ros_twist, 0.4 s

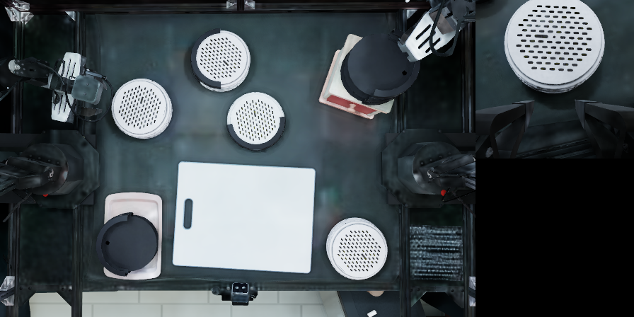R 274 -356 187, 17 14 -98, -68 73 -1, 19. L 175 343 76, -8 -40 -91, -98 21 -1, 49. Camera 2 -5 867, 3 1 -100, 0 -100 -1

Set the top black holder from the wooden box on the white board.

right_twist: {linear: {x: -0.010, y: 0.010, z: 0.051}, angular: {x: 0.01, y: -0.01, z: 0.02}}
right_gripper: {position: 0.000}
left_twist: {linear: {x: 0.000, y: 0.000, z: 0.000}, angular: {x: 0.00, y: 0.00, z: 0.00}}
left_gripper: {position: 0.050}
